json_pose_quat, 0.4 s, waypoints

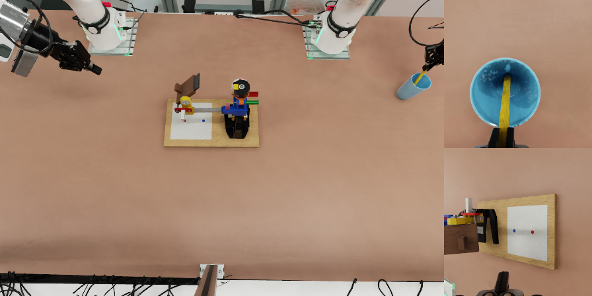R 398 -350 337, 9 67 -73, -1 -74 -68, 0. L 221 832 144, 11 -3 -99, -17 -98 1, 10. Camera 840 27 936, -32 0 -95, -1 100 0
{"right": {"position": [0.398, -0.350, 0.337], "rotation": [0.362, -0.931, 0.020, -0.042], "gripper": 0.000}, "left": {"position": [0.221, 0.832, 0.144], "rotation": [0.010, 0.995, -0.087, 0.054], "gripper": 0.010}}

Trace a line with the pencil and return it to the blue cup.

{"right": {"rotation": [0.361, -0.931, 0.020, -0.042]}, "left": {"position": [0.230, 0.817, 0.272], "rotation": [0.009, 0.995, -0.088, 0.052], "gripper": 0.000}}
